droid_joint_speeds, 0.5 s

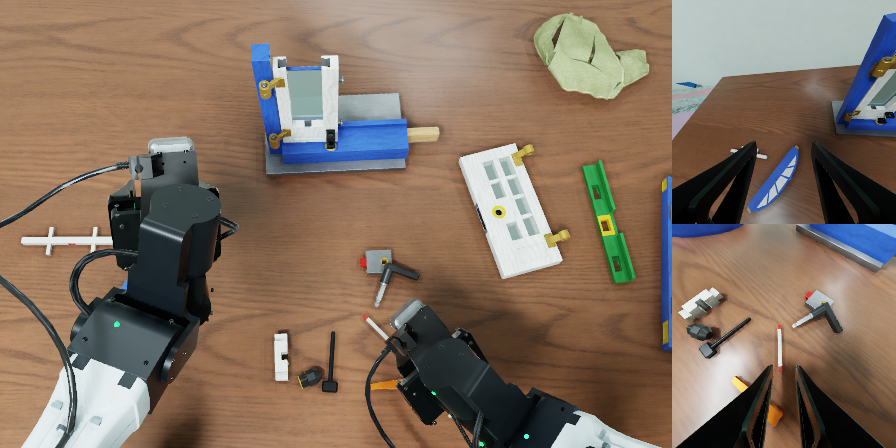R joints 54 71 10 14 10 7, 186 -52 41, 54 43 -72, 65 -76 4, 22. L joints -21 61 38 -14 -32 -8, 326 224 210, 82 27 -51, 17 -96 -22, 55. Camera 34 36 901, 34 0 -94, 0 -100 0

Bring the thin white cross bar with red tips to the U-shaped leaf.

[-0.07, 0.13, -0.02, 0.15, -0.09, -0.07, 0.75, 0.00, 0.00, 0.00, 0.00, 0.00, 0.00, 0.41]
